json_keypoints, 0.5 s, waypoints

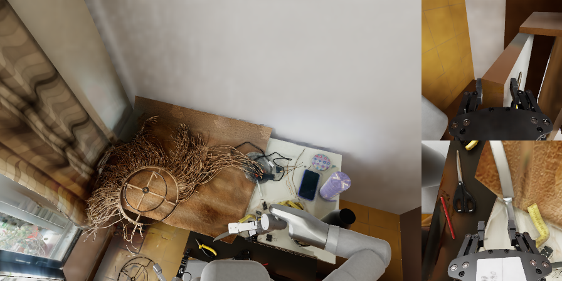R 280 -103 57, 0 30 -95, 100 9 3, 33. L 215 181 -146, 87 -26 -41, 40 -12 91, 39. Camera 53 44 1311, 49 1 -87, 0 -100 -1
{"right": {"points": [279.9, -139.5, 171.4, 253.4, -105.6, 56.3, 306.6, -101.0, 57.8]}, "left": {"points": [110.6, 212.4, -96.0, 227.0, 177.9, -118.8, 203.8, 185.0, -172.4]}}

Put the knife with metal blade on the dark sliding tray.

{"right": {"points": [328.6, -154.0, 175.3, 296.6, -138.1, 57.8, 346.9, -122.8, 57.9]}, "left": {"points": [110.9, 212.2, -95.9, 219.6, 180.2, -136.5, 211.7, 182.6, -154.7]}}
